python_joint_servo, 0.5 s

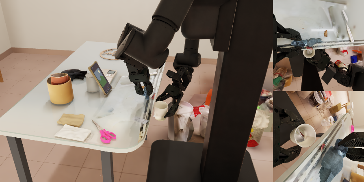R joints 6 -29 76 -65 -14 -19 -18, 97 -13 -100, 47 60 -65, 79 -61 0, 63. L joints -33 38 -84 -121 5 64 -39, 163 20 33, -22 -32 -92, -97 14 18, 17. Camera 52 1114 678, 12 -86 -49, -99 -14 0
right.servo_j([0.109, -0.502, 1.328, -1.135, -0.241, -0.329, -0.316])
right.gripper.move(0.063)
left.servo_j([-0.569, 0.662, -1.472, -2.104, 0.093, 1.117, -0.673])
left.gripper.move(0.017)

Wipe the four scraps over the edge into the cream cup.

right.servo_j([0.108, -0.501, 1.327, -1.133, -0.241, -0.329, -0.316])
right.gripper.move(0.053)
left.servo_j([-0.568, 0.666, -1.471, -2.108, 0.088, 1.119, -0.667])
left.gripper.move(0.000)
